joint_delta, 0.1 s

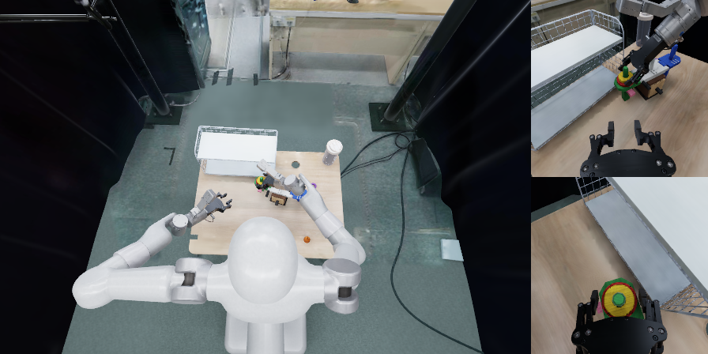R joints 30 19 -46 -81 16 43 27, 493 37 138, 37 60 -71, 85 -53 0, 62. L joints 8 81 37 -116 -54 -7 -7, 364 195 216, 62 -63 -47, -71 -70 0, 31. Camera -17 -4 1415, 38 2 -92, 3 -100 -1

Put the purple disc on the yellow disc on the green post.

R497505503492501502500501 L500500500500500500500501
